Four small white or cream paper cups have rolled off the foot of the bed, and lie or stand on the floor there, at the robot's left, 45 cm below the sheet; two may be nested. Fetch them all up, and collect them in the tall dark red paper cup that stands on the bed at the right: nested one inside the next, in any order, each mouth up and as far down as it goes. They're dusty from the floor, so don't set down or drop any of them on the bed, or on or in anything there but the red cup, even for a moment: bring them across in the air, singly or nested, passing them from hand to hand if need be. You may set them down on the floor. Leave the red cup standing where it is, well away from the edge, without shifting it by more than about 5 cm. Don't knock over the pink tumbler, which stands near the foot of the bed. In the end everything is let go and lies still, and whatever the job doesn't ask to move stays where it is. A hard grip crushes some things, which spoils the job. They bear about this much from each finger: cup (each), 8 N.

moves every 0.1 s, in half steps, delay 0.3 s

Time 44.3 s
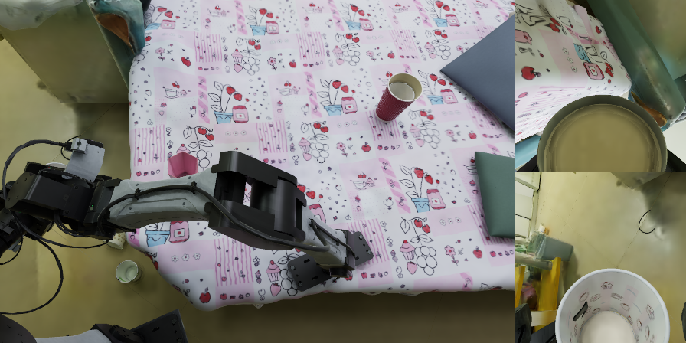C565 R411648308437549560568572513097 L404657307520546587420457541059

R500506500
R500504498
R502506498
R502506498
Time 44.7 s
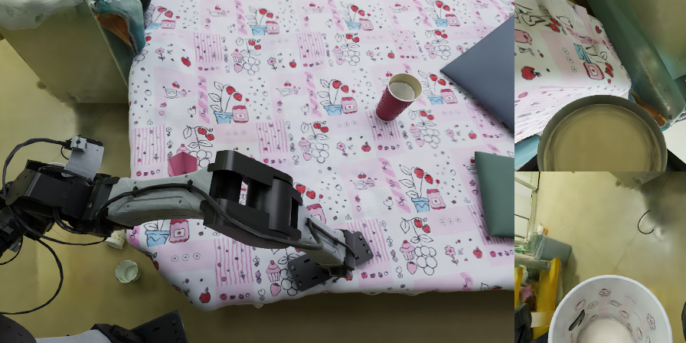C565 R410649309437550560569572513097 L404657307520546587420457541059

R502506498
R502506498
R502506498
R502506498
R502506498
R502504498
R502504498
R502504498
hold
R502504498
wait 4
R500502500500500500472
R502502500500500500472
R502502500500500500487
hold
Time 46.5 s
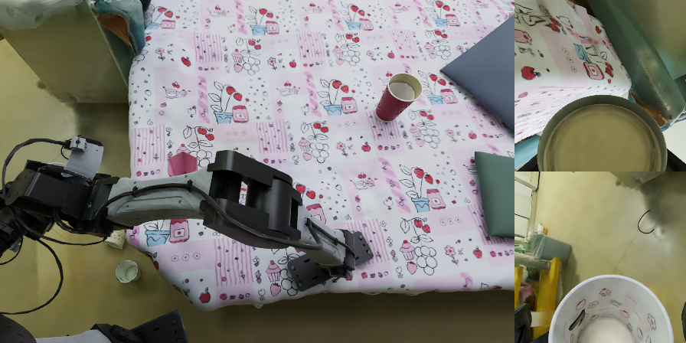C565 R410649309437550560569572513083 L404657307520546587420457541059

hold
hold
hold
hold
hold
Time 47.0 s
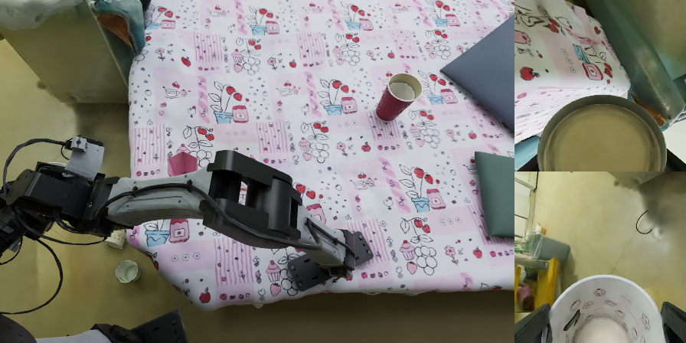C565 R410650309438550560569571513070 L404657307519546587420456541059

L502500500500502498525
L502500500500502498525
L502500500500502498512
R498494500
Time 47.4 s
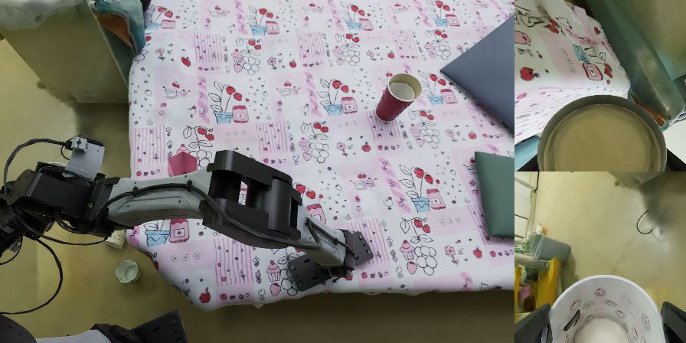C565 R410650309437550560569571513070 L404657307519546587420456541071

R509484507 L492486475500500500509
R521472516 L484472450500500500509
R521472514 L478464460505500509500
R532438529502502504500 L466458477512510525500
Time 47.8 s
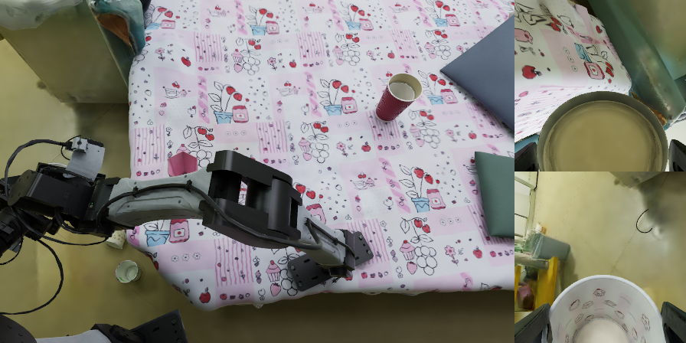C565 R410650309438551559569571513070 L406658305522547585418461543088

R543410538503504506500 L471466483509520529500
R539410536503504506500 L473474488510518527500
R545410536506506505500 L472496501511520533500
R555422535506508499500 L479520508507522531500
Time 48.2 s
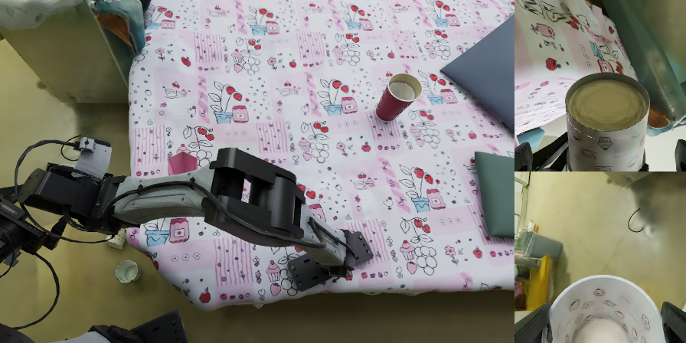C565 R415650312439553559572569512070 L406655298525549584419464546092

R565426538507510495500 L483534510503524528500
R549432535506508499500 L485526511504518524500
R553428537508510499500 L485528513504518526500
R563432538511512495500 L486536517501520528500
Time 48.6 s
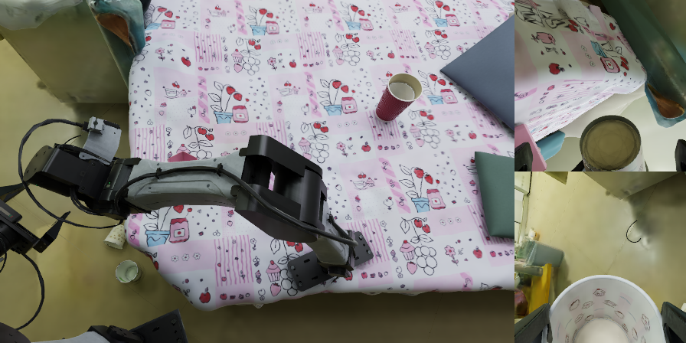C565 R422641317442553562573567511070 L404656298528549583429452552092

R576430545513516493500 L486546521501522532500
R561432540512514497500 L484538517499518528500
R565434540512514497500 L482538516499518528500
R573440541513514493500 L480544518499520530500
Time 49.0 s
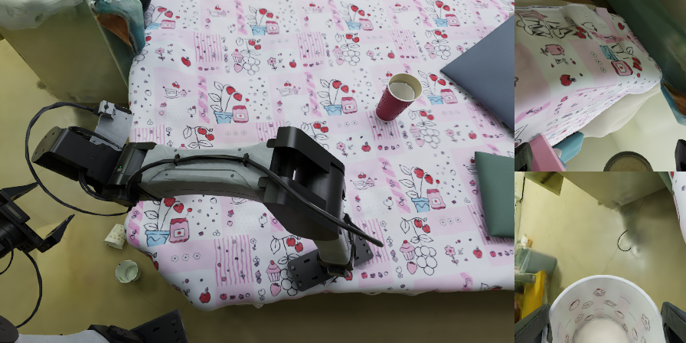C565 R430635322447554565576564509070 L405662300532550580440445558092

R584440546515516491500 L482554518499522532500
R569442540512514495500 L485544515500518526500
R571444539514514495500 L483544514499520528500
R577452539515516493500 L480546516499520530500
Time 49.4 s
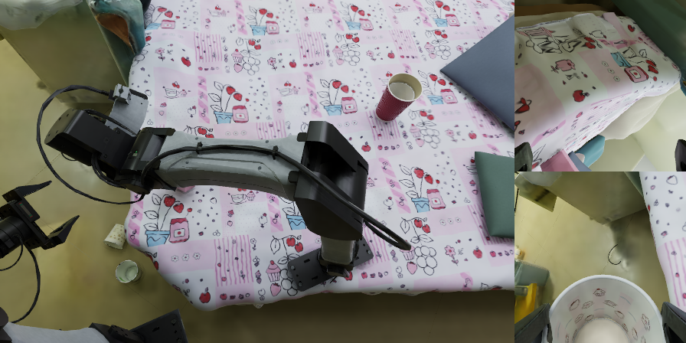C565 R439629327452553570579561508070 L405668302535553577452440564092

R591454542515516489500 L482554518499524532500
R575454537513514493500 L485546515500518526500
R577454533513514493500 L483548514500520526500
R581460534513514491500 L483550514499522528500
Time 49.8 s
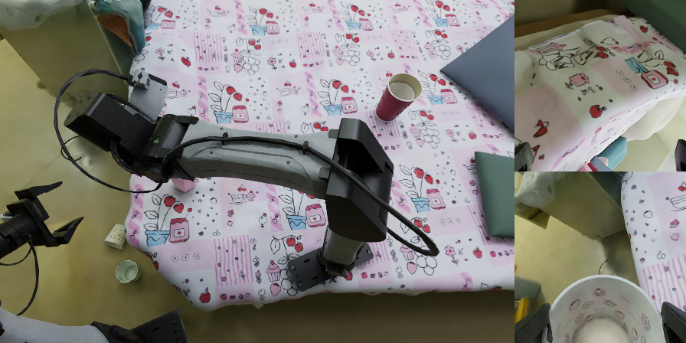C565 R449625333458552575582557506070 L406674304538557573465436568092

R595464537513516487500 L482560516499524530500
R577466531513514491500 L485548513500520526500
R580468527513514489500 L483550512498520526500
R586472524511514487500 L481552512499522528500
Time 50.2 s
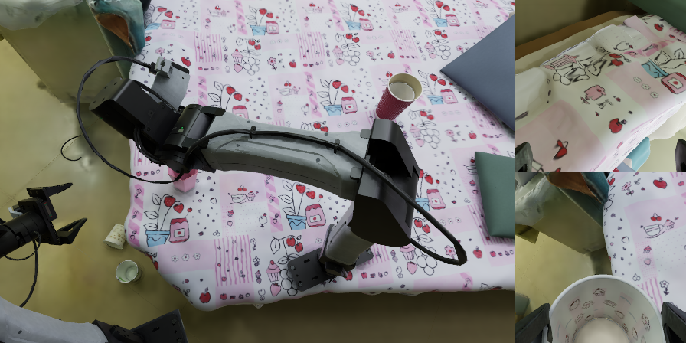C565 R460621338465550579584553504070 L406681306540560569478433571092

R598472529511516487500 L483560514499526530500
R580470523511512491500 L485552509498520526500
R581474519511512489500 L483550509500522526500
R587482518509512485500 L481554510499522528500
